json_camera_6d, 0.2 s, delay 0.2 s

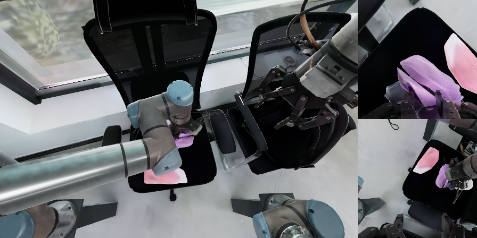R 224 -12 354, -18 48 86, -58 -76 31, 61. L 3 69 673, -1 47 88, -62 69 -37, 36. Camera 950, 0 -47 -88
{"right": {"position": [0.224, -0.012, 0.354], "rotation": [-0.798, 0.441, -0.412, -0.576, -0.758, 0.306], "gripper": 0.061}, "left": {"position": [0.003, 0.069, 0.673], "rotation": [0.782, 0.554, -0.287, -0.623, 0.688, -0.371], "gripper": 0.036}}

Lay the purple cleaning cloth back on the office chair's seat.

{"right": {"position": [0.224, -0.011, 0.354], "rotation": [-0.798, 0.441, -0.412, -0.577, -0.758, 0.306], "gripper": 0.061}, "left": {"position": [0.084, 0.119, 0.805], "rotation": [0.783, 0.552, -0.287, -0.622, 0.689, -0.371], "gripper": 0.000}}
